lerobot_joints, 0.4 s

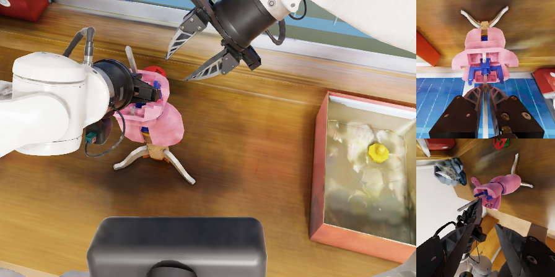R joints 28 -51 -18 -87 -131 37 -62, 389 26 391, -20 75 -63, -34 -65 -68, 45. L joints -46 -29 33 -137 34 -17 -57, 417 113 323, 69 -17 -70, 23 97 0, 7. Camera 0 -25 854, 49 2 -87, 2 -100 -1
{"right_j1.pos": 27.8, "right_j2.pos": -50.7, "right_j3.pos": -18.4, "right_j4.pos": -86.9, "right_j5.pos": -131.1, "right_j6.pos": 37.3, "right_j7.pos": -62.4, "right_grip.pos": 55, "left_j1.pos": -46.1, "left_j2.pos": -29.5, "left_j3.pos": 32.7, "left_j4.pos": -136.9, "left_j5.pos": 33.5, "left_j6.pos": -16.8, "left_j7.pos": -57.2, "left_grip.pos": 8}

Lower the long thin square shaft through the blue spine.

{"right_j1.pos": 27.8, "right_j2.pos": -50.7, "right_j3.pos": -18.4, "right_j4.pos": -86.9, "right_j5.pos": -131.1, "right_j6.pos": 37.3, "right_j7.pos": -62.4, "right_grip.pos": 56, "left_j1.pos": -44.6, "left_j2.pos": -29.4, "left_j3.pos": 33.7, "left_j4.pos": -137.4, "left_j5.pos": 35.3, "left_j6.pos": -15.6, "left_j7.pos": -56.8, "left_grip.pos": 0}
